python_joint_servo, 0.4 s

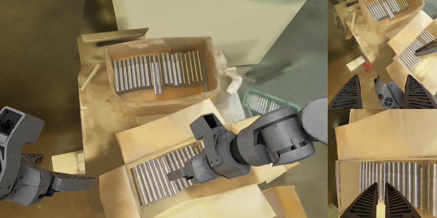R joints 12 -52 -81 -89 130 -61 -26, 431 -73 787, -8 47 -88, 24 -85 -47, 19. L joints -24 65 73 -110 -150 71 59, 450 160 936, 11 -24 -96, -46 -87 17, 119. Base. Camera 375 -14 1508, 31 -6 -95, -10 -99 3
right.servo_j([0.212, -0.910, -1.418, -1.561, 2.263, -1.073, -0.460])
right.gripper.move(0.019)
left.servo_j([-0.419, 1.130, 1.277, -1.913, -2.626, 1.238, 1.024])
left.gripper.move(0.119)
base.move(0.000, 0.000, 0.000)

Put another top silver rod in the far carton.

right.servo_j([0.204, -0.875, -1.418, -1.524, 2.237, -1.067, -0.440])
right.gripper.move(0.018)
